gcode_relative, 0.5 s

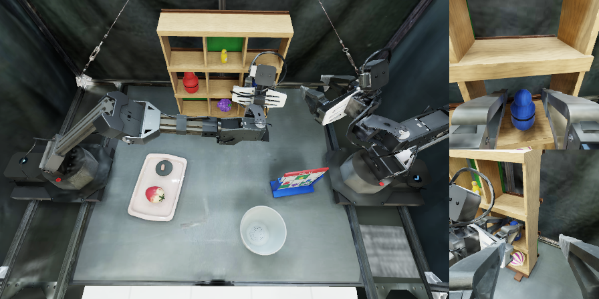R 142 -237 310, 83 53 -18, 54 -84 -1, 60. L 256 -120 215, 98 -15 -17, -15 -99 0, 40. Camera -259 -7 723, 46 -1 -89, 1 -100 2

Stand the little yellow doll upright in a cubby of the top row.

T1 G91 G1 X0.0 Y0.0 Z0.0 A0.0 B0.0 C0.0 S60.5
T2 G91 G1 X-62.1 Y11.6 Z5.6 A0.0 B0.0 C0.0 S40.1
